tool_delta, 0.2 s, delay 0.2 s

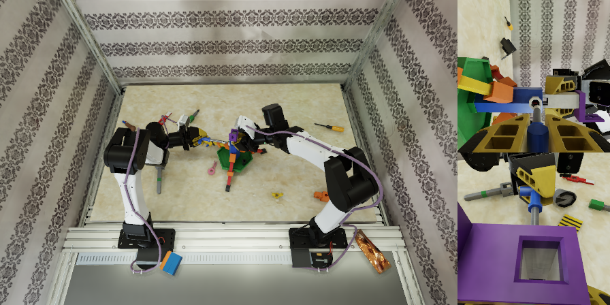R 9 801 498, -84 51 19, 23 1 97, 22. L -119 826 535, 99 -1 14, -1 -100 0, 12. Camera 966, -2 87 49, 100 2 0

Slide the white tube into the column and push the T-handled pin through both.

R502500499500501500478 L500500500500500500488
